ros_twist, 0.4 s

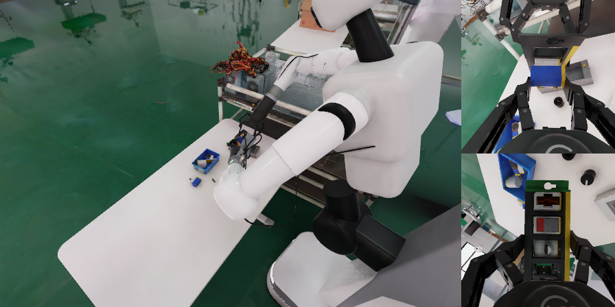R 468 9 201, 8 72 -69, -79 -38 -48, 64. L 450 52 195, 58 -72 -37, -79 -39 -47, 48. Camera -136 689 997, 50 -49 -71, -69 -72 0

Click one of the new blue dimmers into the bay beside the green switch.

right_twist: {linear: {x: 0.000, y: 0.000, z: 0.000}, angular: {x: 0.00, y: 0.00, z: 0.00}}
right_gripper: {position: 0.048}
left_twist: {linear: {x: 0.004, y: -0.017, z: 0.008}, angular: {x: 0.00, y: 0.00, z: 0.00}}
left_gripper: {position: 0.032}
